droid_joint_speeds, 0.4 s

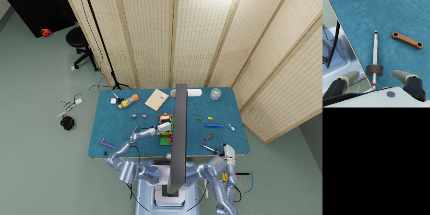R joints -57 -113 78 -104 123 14 118, 206 -402 75, 30 51 -81, 88 -47 2, 57, tips -5 59 135, -5 135 143, -12 86 85, -30 86 81, -49 91 78. L joints -23 -110 -64 -87 54 -28 168, 430 22 146, 86 -2 -52, -2 -100 -1, 65, tips -8 55 136, -8 139 145, 5 86 85, 23 87 81, 41 93 78. Camera -154 43 1403, 49 1 -87, -1 -100 -1

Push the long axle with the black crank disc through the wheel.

[0.00, 0.00, -0.01, 0.04, 0.02, -0.01, 0.03, 0.45, 0.000, 0.000, 0.000, 0.000, 0.000, 0.000, 0.000, 0.000, 0.000, 0.000, 0.000, 0.000, 0.000, 0.000, 0.000, 0.00, 0.00, 0.00, 0.00, 0.00, 0.00, 0.00, 0.79, 0.000, 0.000, 0.000, 0.000, 0.000, 0.000, 0.000, 0.000, 0.000, 0.000, 0.000, 0.000, 0.000, 0.000, 0.000]
